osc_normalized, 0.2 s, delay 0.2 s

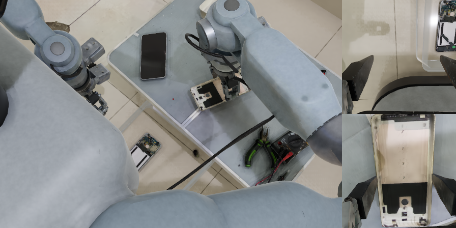R 416 -77 314, 8 -3 -100, -41 -91 0, 71. L 177 181 222, 5 0 -100, -3 -100 0, 83. Camera 33 -239 1126, 28 24 -93, 66 -75 0

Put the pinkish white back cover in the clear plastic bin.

[-0.189, -0.002, -0.006, 0.005, 0.007, 0.049, -0.15, 0.000, 0.000, 0.000, 0.000, 0.000, 0.000, -0.68]
